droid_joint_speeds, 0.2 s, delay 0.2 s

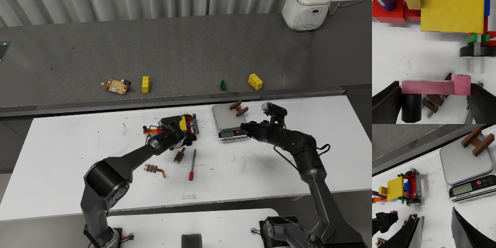R joints -1 62 -54 30 46 0, 304 -214 246, 63 36 -69, -2 -88 -48, 30. L joints -43 108 -79 17 51 -58, 341 43 88, 35 1 -94, 8 -100 2, 65. Camera -98 10 933, 53 -1 -85, -5 -100 -2

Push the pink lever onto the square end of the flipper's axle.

[0.00, 0.00, 0.00, 0.00, 0.00, 0.00, 0.70, -0.04, 0.08, -0.07, 0.04, 0.00, -0.08, 0.75]
